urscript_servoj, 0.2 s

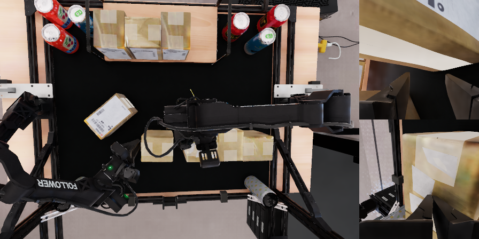R joints 3 114 94 -76 -40 -5, -132 -113 154, -64 -12 -76, 76 6 -65, 0. L joints -45 117 65 -35 -58 -23, -139 111 60, 58 -62 -52, -64 3 -76, 34. Camera 6 6 751, -8 -7 -99, 0 -100 7
servoj([0.0563, 1.9825, 1.6328, -1.3338, -0.7042, -0.0878]) # right
rq_move(255) # right
servoj([-0.7839, 2.0418, 1.1344, -0.6178, -1.0198, -0.4045]) # left
rq_move(145) # left

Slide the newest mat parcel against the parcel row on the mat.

servoj([0.0595, 1.9883, 1.6344, -1.3333, -0.6901, -0.0839]) # right
servoj([-0.7839, 2.0418, 1.1352, -0.6177, -1.0198, -0.4053]) # left
rq_move(142) # left
